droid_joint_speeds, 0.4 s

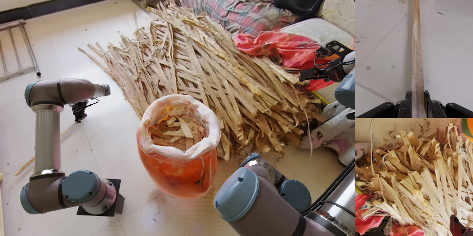R joints 46 -127 110 -95 -69 -42, 379 -442 745, 51 1 -86, -4 100 -1, 88. L joints 104 -15 65 -112 -64 41, 558 788 32, -51 32 -80, 54 84 -1, 21. Camera -150 50 1265, 53 0 -85, 5 -100 2

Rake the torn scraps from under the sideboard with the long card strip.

[0.00, 0.00, 0.00, 0.00, 0.00, 0.00, 0.00, 0.05, 0.00, 0.00, 0.00, 0.01, 0.01, 1.00]
